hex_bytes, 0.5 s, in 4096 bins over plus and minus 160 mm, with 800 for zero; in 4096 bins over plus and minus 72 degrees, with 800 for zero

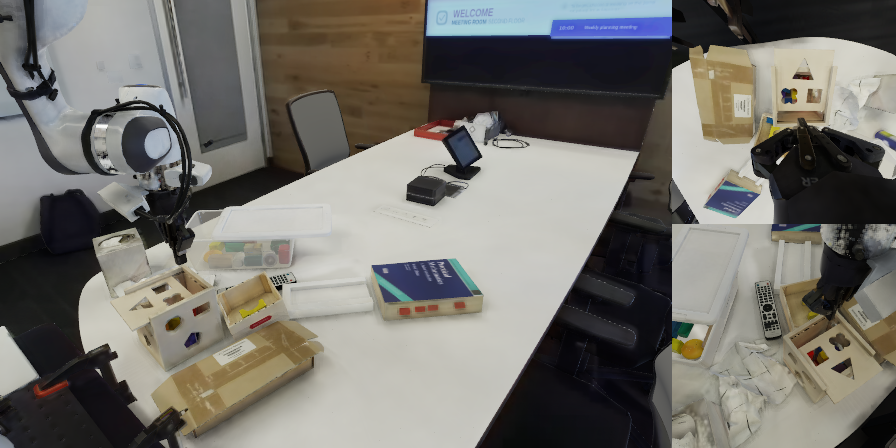R -336 436 719, -1 100 -1, -71 0 71, 0. Camera 643, -1 45 89, 100 3 0

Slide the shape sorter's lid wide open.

7F9823849800800800FFC
